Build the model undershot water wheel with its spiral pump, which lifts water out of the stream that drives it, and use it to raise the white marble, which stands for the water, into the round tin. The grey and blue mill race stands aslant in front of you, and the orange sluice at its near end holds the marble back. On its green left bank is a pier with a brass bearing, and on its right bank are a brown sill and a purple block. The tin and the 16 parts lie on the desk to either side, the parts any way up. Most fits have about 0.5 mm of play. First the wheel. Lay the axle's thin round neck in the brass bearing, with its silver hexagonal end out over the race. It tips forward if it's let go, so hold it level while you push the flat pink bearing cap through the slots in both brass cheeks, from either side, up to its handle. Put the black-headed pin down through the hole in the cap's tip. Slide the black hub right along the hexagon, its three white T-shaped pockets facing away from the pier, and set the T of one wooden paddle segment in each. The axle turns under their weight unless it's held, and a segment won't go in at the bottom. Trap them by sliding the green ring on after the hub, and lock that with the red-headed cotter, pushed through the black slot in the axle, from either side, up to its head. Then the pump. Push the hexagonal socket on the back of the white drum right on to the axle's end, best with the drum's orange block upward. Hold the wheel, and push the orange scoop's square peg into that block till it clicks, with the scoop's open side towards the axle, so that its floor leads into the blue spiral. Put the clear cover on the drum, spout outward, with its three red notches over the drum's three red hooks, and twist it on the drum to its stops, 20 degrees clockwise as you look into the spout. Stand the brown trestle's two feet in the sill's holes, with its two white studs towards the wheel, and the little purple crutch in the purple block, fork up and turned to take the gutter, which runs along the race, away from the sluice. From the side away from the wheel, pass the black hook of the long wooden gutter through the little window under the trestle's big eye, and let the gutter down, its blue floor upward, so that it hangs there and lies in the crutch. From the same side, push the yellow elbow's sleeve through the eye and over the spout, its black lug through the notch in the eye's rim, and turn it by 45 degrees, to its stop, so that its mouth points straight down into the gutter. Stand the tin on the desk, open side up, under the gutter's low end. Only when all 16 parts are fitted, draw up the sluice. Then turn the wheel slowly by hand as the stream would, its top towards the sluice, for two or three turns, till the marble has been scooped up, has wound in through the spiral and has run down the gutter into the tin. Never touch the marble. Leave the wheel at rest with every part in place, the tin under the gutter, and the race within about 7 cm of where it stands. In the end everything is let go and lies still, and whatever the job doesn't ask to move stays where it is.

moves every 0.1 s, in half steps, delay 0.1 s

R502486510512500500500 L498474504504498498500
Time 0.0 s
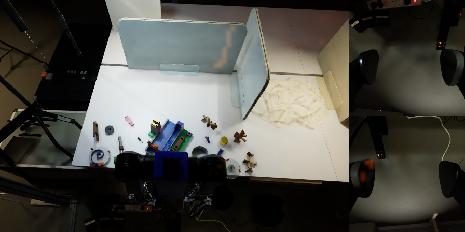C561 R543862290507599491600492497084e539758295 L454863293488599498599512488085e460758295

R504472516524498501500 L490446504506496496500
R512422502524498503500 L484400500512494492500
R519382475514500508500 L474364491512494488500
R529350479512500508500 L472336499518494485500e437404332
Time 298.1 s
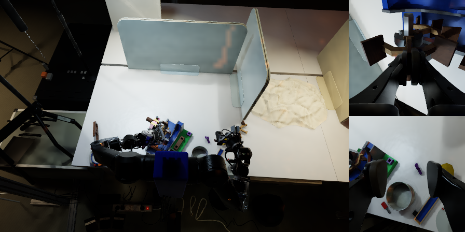C561 R568759367474557578594533507052e572745277 L486776376536577553458564436005e417732333

L475500517
L476500515
L478500515502496504496
L482500511502496504496
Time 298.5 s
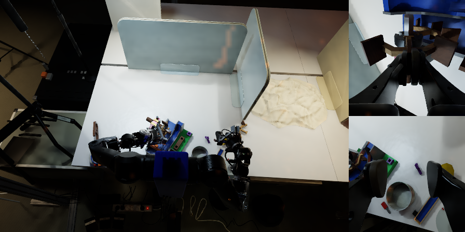C561 R568759367474557578594533507052e572745277 L485776376539577551458564435005e416730332

L484500510502496504496
L484500510504496504496
L484500510504496506496
L488500508
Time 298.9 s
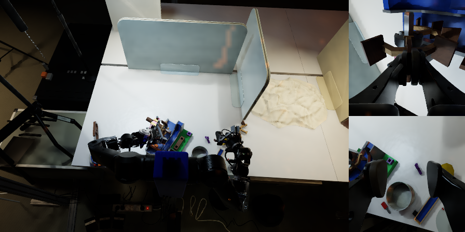C561 R568759367474557578594533507052e572745277 L484776377538577552458564435005e416730332

L494500504
hold
hold
hold
hold
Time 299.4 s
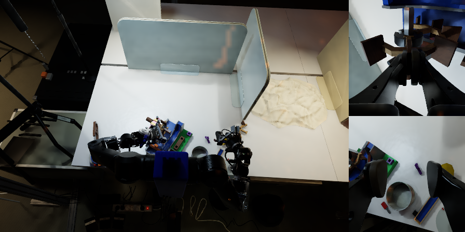C561 R568759367474557578594533507052e572745277 L483776378536577553458564436005e415730332

hold
hold
L496500502
L494500504
L496500502
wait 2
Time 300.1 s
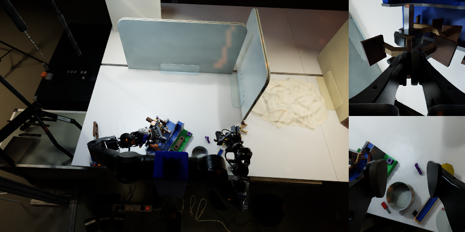C561 R568759367474557578594533507052e572745277 L482776378536577553458564436005e415729332

hold
L498500500500500500514
L500500500500500500510
L502500500500500498507
L508498498
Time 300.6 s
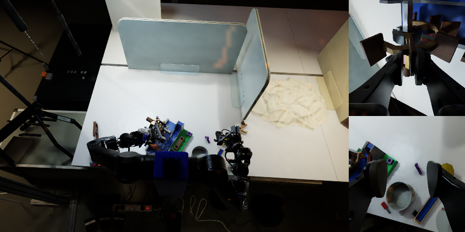C561 R568759367474557578594533507052e572745277 L481776378534577553458563435015e415729332

L506498498
L506498498
L498482486
L489466474
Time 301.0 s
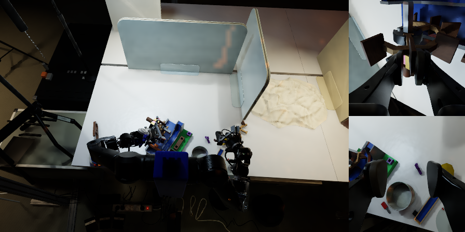C561 R568759367474557578594533507052e572745277 L481775378535577553458564436015e414728331

L481456469
L477456469
L483472481
L492490492
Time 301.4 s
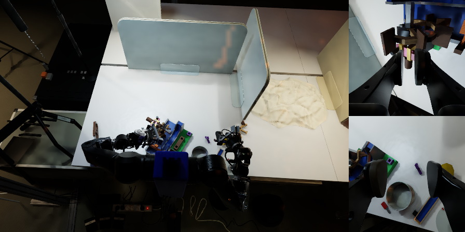C561 R568759367474557578594533507052e572745277 L479767373536576553459565436015e410726329

hold
hold
hold
hold
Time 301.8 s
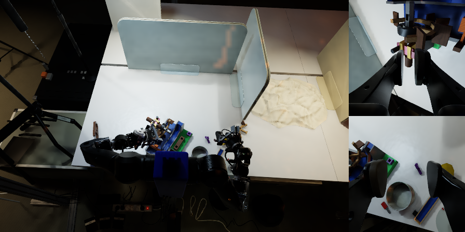C561 R568759367474557578594533507052e572745277 L478767373536576554459565436015e410725329

hold
R508512504498490490474
R516522510497480480474
R528538515493468466485
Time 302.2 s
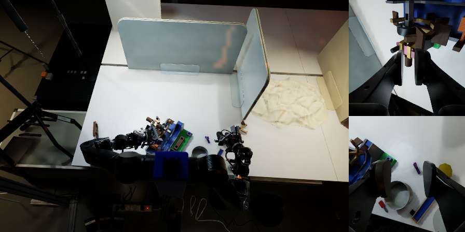C561 R569762367473560576596527513028e574744278 L478767373536577554459564436015e410725329

R535544519493462458500
R541546521493458454500
R541544523493458456500
R541544523491458456500e559456546
